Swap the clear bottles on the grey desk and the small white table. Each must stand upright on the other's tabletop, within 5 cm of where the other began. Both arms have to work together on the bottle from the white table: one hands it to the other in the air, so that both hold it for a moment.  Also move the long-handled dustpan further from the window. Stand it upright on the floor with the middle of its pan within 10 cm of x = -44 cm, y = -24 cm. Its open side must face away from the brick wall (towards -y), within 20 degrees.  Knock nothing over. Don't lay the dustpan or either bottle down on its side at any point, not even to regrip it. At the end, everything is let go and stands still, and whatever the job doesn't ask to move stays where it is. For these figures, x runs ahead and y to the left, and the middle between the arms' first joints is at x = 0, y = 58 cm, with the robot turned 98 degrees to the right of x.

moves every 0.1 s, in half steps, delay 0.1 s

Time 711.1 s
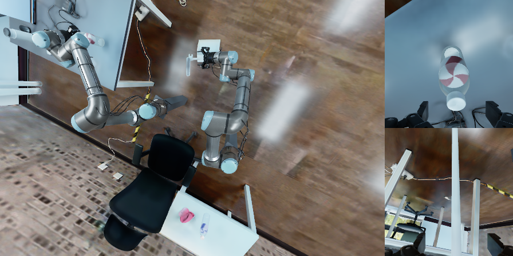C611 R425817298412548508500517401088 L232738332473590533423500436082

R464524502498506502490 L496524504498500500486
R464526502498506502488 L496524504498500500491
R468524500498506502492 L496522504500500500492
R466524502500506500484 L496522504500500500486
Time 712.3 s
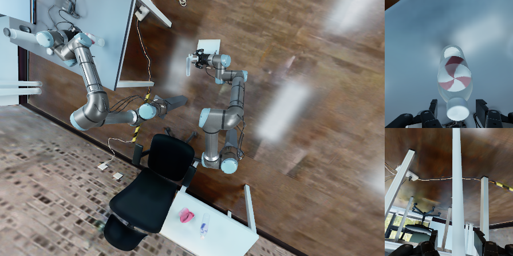C611 R414823299413546515493517402049 L231744333473590533423500436052

R498504498498500500460 L502502498500500500460
R498504498498500500473 L502502498500500500468
R498502498498500500483 L502500498500500500468
R500500498498500500483 L502500498498500500468
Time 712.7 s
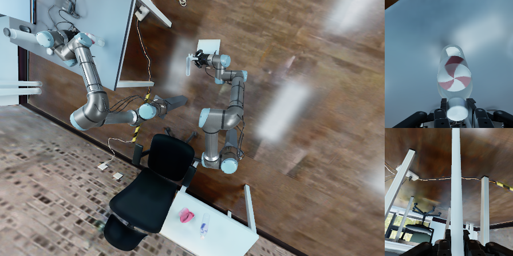C611 R414823299413546515492517402018 L231744334473590533423500436031

R500498498500500500483
hold
R500478500 L502486498
R500460500 L502474500
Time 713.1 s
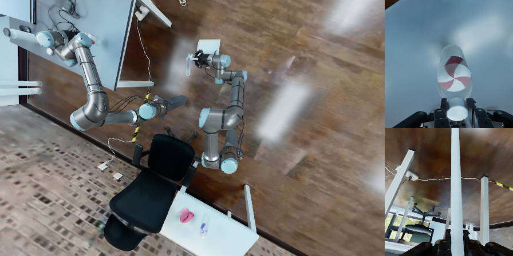C611 R414823299413546514492516402018 L231744333473590532423500436031

R500450500 L500470500
R500446500 L500466502
R500450500 L500468502
R500456500 L500474500
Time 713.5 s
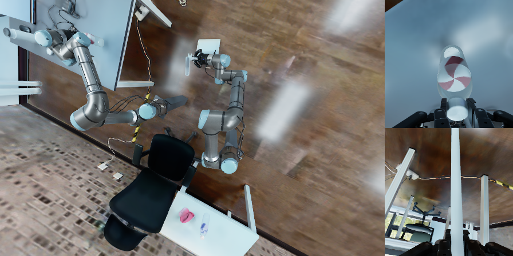C611 R414818299413546514492516402018 L231742333473591532423499436031

R500460500 L500476500
R500464500 L500480500
R500468500 L500480500
R500470500 L500482500
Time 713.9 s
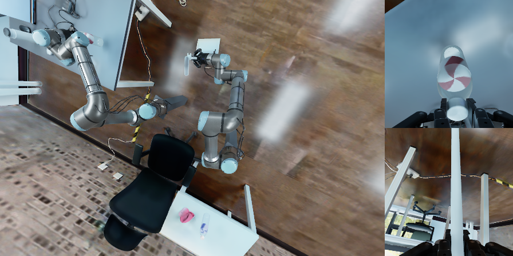C611 R414814299413546514492516402018 L231740333473591532423499436031

R500474500 L500482500
R500476500 L500484502
R500480500 L500486502
R500468500 L500476502
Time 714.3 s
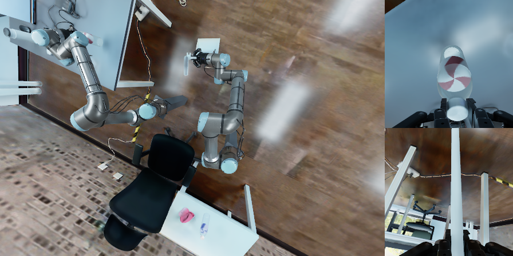C611 R414811299413546514492516402018 L231739333473591532423499436031

R500454500 L500464500
R500458500 L500466500
R500466500 L500470500
R500478500 L500480500
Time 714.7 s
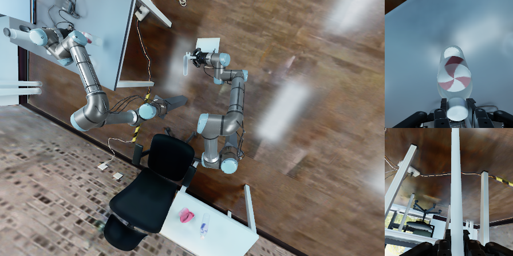C611 R414807299413546514492516402018 L231737333473591532423499436031

R500488500 L500486500
R500494502 L500490500
L500494500
hold
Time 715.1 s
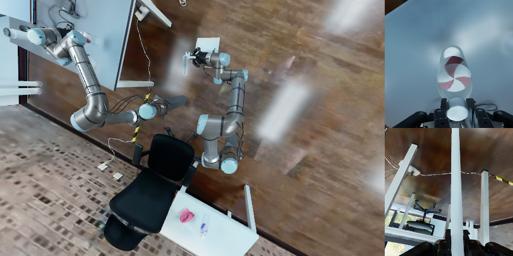C611 R414804299413546515492516402018 L231735333473591532423500436031

hold
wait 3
R500504498
R500504498
L500504500
